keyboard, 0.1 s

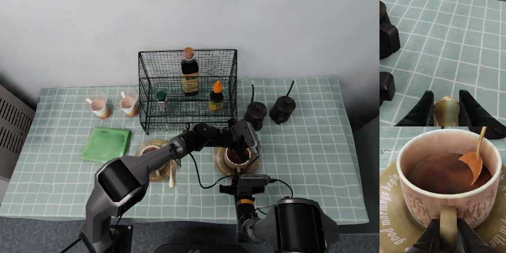R 135 821 209, 1 49 87, 100 -1 -1, 11. L 179 725 295, 82 55 17, 22 -3 -97, 16. Camera 873, -4 90 43, 100 5 0

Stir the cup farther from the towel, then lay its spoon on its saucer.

R> x11 L> a4 f1 s7 x16
